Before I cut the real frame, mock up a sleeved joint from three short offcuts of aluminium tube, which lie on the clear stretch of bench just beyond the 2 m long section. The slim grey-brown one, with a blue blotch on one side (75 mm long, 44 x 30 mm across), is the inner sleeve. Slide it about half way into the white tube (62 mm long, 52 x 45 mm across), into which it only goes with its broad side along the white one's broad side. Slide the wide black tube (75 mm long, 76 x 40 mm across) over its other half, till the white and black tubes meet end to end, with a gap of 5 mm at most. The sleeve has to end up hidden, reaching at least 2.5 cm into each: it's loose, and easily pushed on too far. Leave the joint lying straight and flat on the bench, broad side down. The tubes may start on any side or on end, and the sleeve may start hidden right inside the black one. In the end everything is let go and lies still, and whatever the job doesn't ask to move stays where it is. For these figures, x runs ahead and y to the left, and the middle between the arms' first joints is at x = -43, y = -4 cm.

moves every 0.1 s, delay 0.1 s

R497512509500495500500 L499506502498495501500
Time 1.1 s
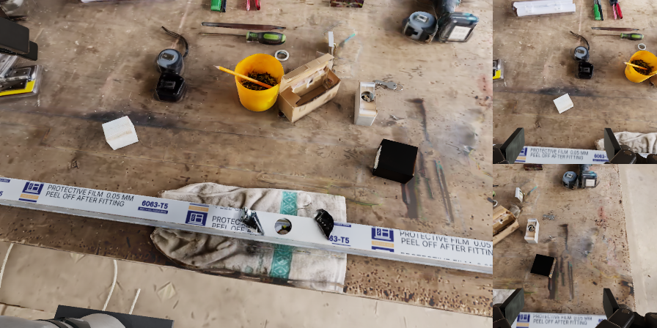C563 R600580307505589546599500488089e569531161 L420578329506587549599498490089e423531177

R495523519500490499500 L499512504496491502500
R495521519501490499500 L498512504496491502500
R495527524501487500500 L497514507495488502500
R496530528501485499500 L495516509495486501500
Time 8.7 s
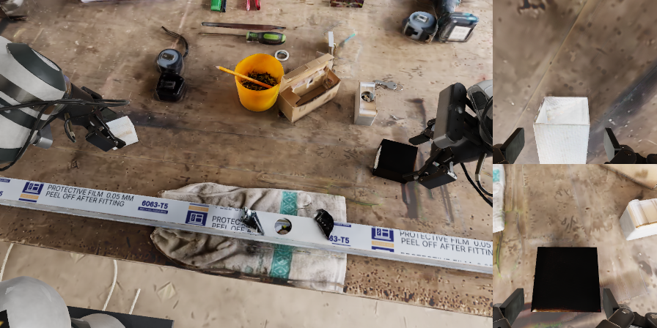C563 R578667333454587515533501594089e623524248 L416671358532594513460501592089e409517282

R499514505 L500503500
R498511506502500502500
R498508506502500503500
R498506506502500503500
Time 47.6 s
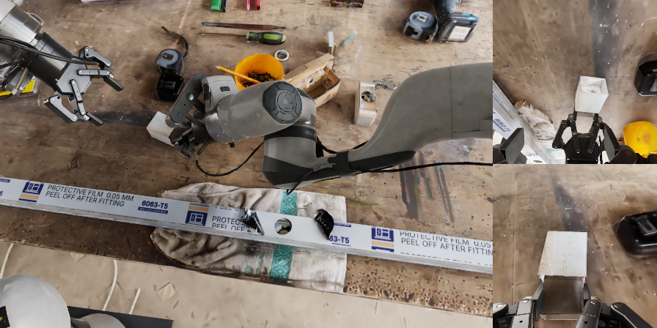C563 R451672355435571528539499592044e593592301 L425643354555582484529500596090e410512274

R496500503
R497500502
R498500502
hold
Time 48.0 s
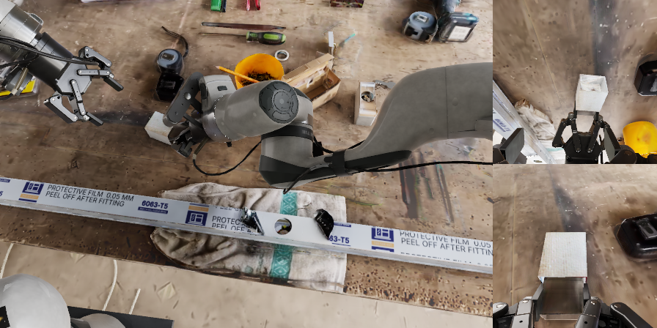C563 R449672356435571528539499592044e592592301 L425643354555582484529500596090e410512274

hold
hold
hold
hold
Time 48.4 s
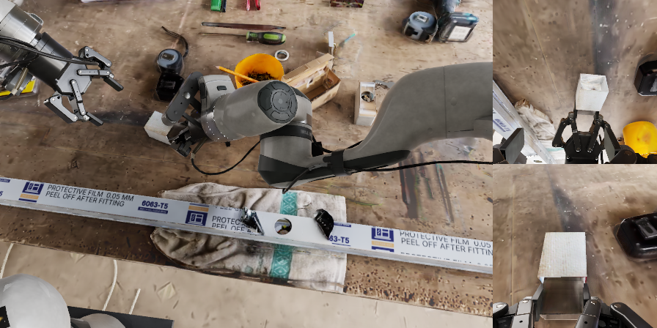C563 R449672356435571529541501591044e592592301 L425643354555582484529500596090e410512274

hold
R502500501
R502500501
R502500501501500499525 L507508504500502500500
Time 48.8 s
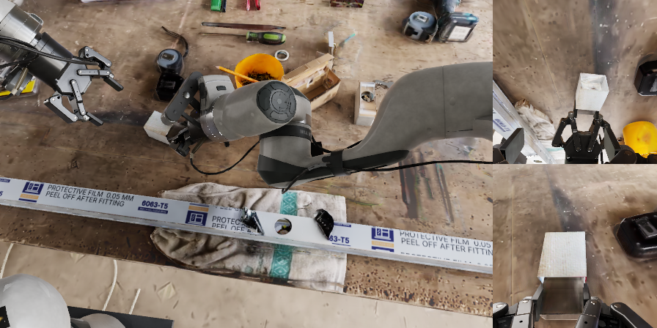C563 R449672356435571529542501591044e591592301 L425643354555582484529500596090e410512275

R502500501501500499525 L514515508500504500500
R504491500501500499525 L523524513500507500500
R504482499501500500519 L528531517499509501500
R504479498501500500510 L524529515499508501500
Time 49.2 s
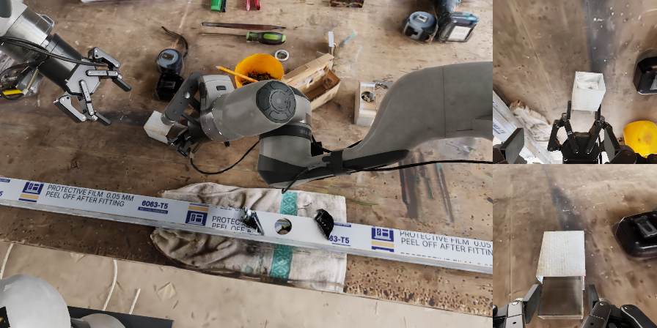C563 R449672356436571529542501591064e591591301 L429646356555581482532499595090e409514278

R513471495500499499520 L521528514499508502500
R522464491499498498519 L517526513499507502500
R523470490498498498517 L511519510500506502500
R534478486498495496507 L506513506500504502500
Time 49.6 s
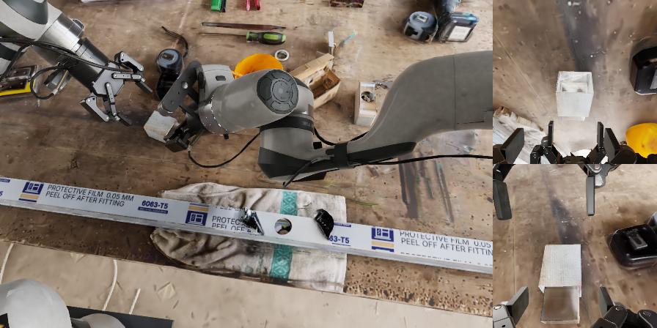C563 R450664357436570530543501590085e594587301 L436653360555581478538499592090e408519285

R543487483498491494500e539478488 L501507503500502502500
R546493481498490493500e541483486 L498504501500502503500
R551496479497489493500 L497502500500502503500
R552498478497488493500 L497502499499502503500
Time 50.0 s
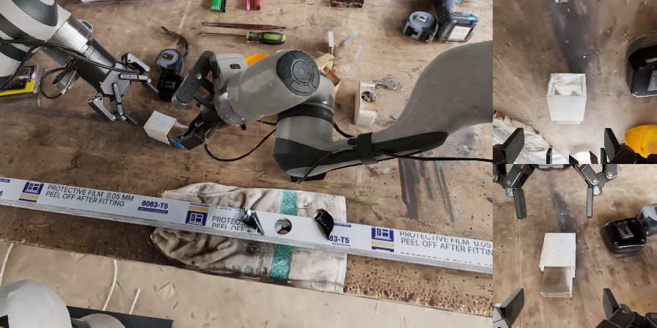C563 R460661355438574526539500592089e601580299 L438655361555581478539499592090e408521288

R552500477497487493500 L497502498499502503500
R540498480498489495500 L498502498
R539498480499489495500 L499502499
R541498479499489494500 L498501499
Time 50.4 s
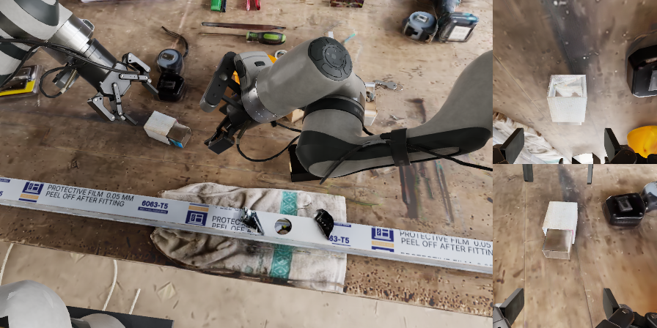C563 R474662352442579519531501595089e612577294 L438656361553581477542499591090e408521288

R545498479498488493500
R537496483499490495500
R539496483499489495500e530492479
R541497482499489495500e531493478
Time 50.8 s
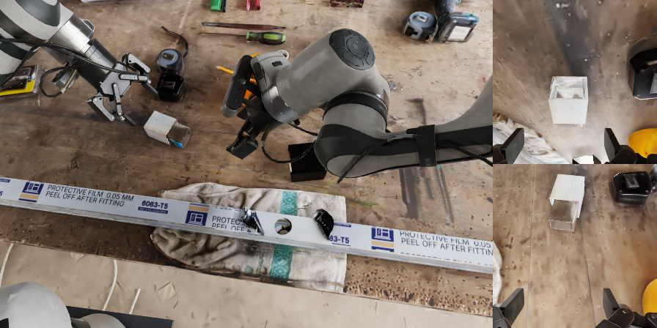C563 R485663348447584513524500597089e619574290 L437656361552582476541500591090e409521288

R545498480499488495500
R536496483499490497500
R538496482499489497500
R539496482499488496500
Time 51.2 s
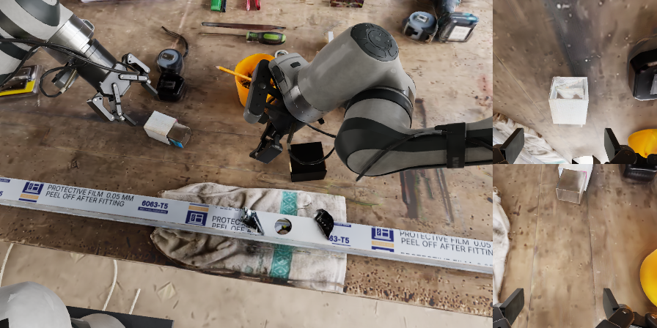C563 R497665345452587508517500599089e626572285 L437656361552582476541500591090e409521288

R544496481499487495500
R534494484500490497500
R536494484500490497500
R536495483500489497500
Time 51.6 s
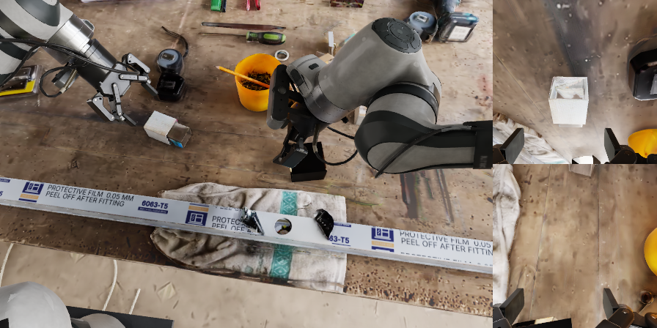C563 R510666342458591503509500600089e632569279 L437656361552582476541500591090e409521288

R536496483500489497500
R533495484500490497500
R522494487500492499500
R517493488500492500500
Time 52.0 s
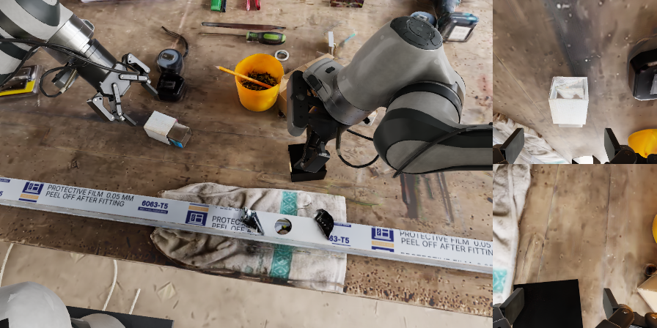C563 R520667340463593501502500600089e635567274 L437656361552582476541500591090e409521288

R514493489500493500500
R513493490500493500500
R512493490500494501500
R511493491499494501500
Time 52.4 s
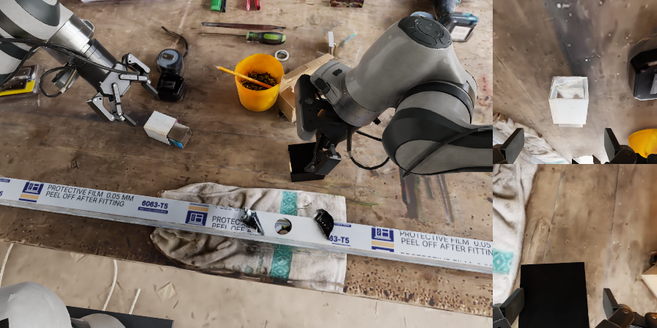C563 R524667338465594500499500600089e637566272 L437656361552582476541500591090e409521288

R510493491499494501500
R509493492500494501500
R509493492500494502500
R506492492500495502500
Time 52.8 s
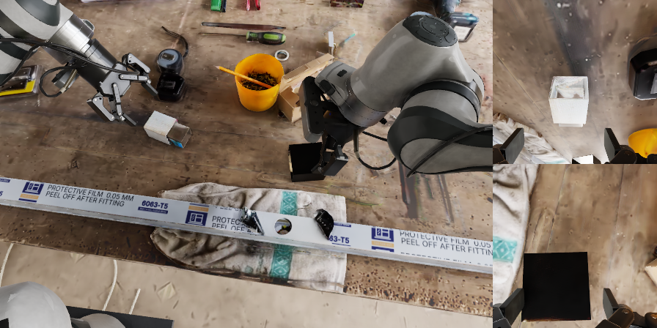C563 R528668337468595498497500600089e638565271 L437656361552582476541500591090e409521288

R504492493500496503500
R501492493500496503500
R500492494500496503500
R499492494500496503500
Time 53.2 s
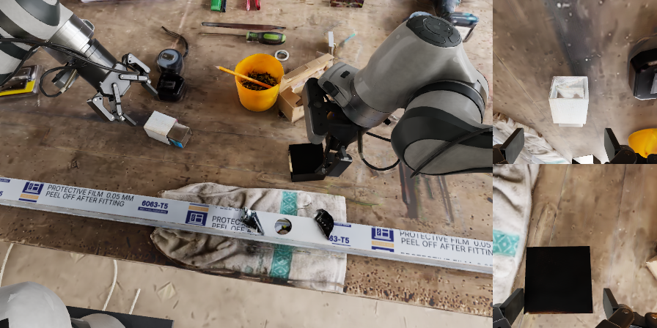C563 R529668337468595498496500600089e638564270 L437656361552582476541500591090e409521288

R499492495500496503500
R500493496500497503500
R500496497
R500498498
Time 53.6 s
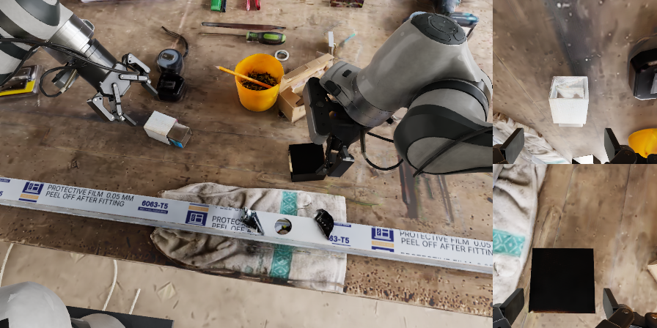C563 R529666336467594497493500600089e639564269 L437656361552582476541500591090e409521288

hold
R498500500
R497500501
R498500502
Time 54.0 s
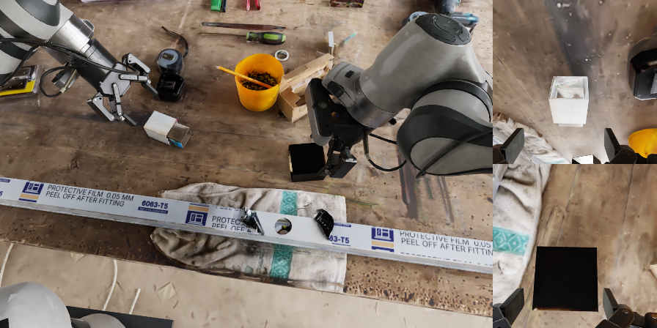C563 R530666335466594497492500600089e640564268 L437656361552582476541500591090e409521288

R498500502
R498500502
R498500502
R498500502
R498500502
R498500502
R498500501
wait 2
R499503502 L502509500
R498505503 L504519500
R498507503499501500500 L506528501
